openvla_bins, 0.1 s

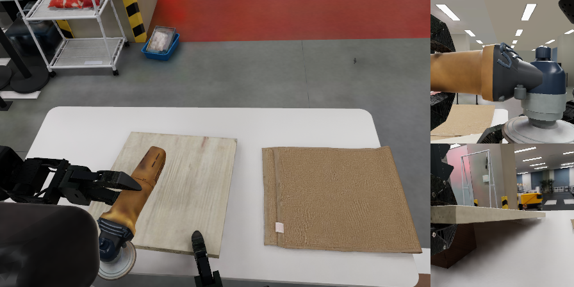R -48 235 811, -25 -63 74, 4 75 66, 17. L -155 105 685, 99 10 -8, 1 60 80, 50. Camera 886, -7 -59 -80

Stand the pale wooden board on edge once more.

127 128 128 128 128 128 1 128 127 127 127 128 128 23
